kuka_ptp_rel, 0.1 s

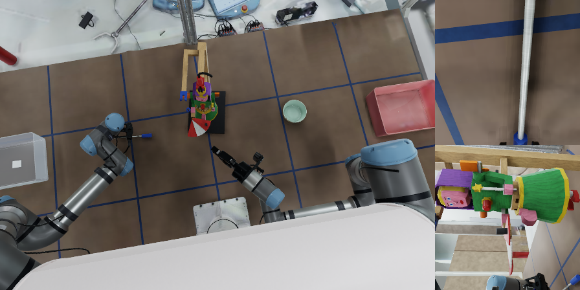R joints 0 -66 99 3 38 95, 329 -24 280, 77 63 -10, -7 -7 -100, 31. L joints -44 -110 -88 -88 -99 48, 537 507 25, 6 48 -88, -99 12 -1, 28. Camera 155 -8 1347, 18 -3 -98, -18 -98 -1

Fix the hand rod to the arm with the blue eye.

R: GRIP(31.1)
L: PTP_REL {A1 0.05, A2 0.07, A3 0.06, A4 -0.13, A5 0.01, A6 -0.05}
L: GRIP(28.2)
